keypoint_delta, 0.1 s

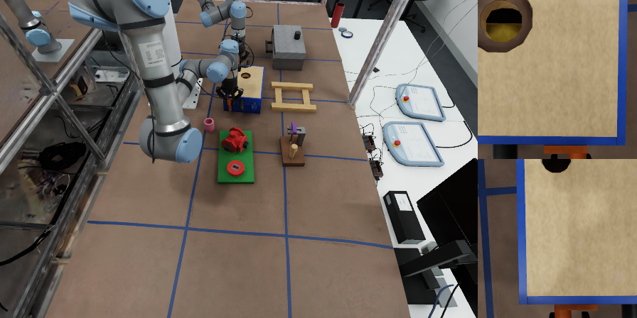R -36 897 989, 0 100 0, 99 0 -12, 27. L 3 896 1326, -1 100 0, -99 -1 11, 27. Camera 986, 1 82 58, 100 -1 0

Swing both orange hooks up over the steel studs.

R503500500504500499495500500 L503499500505501499496500500
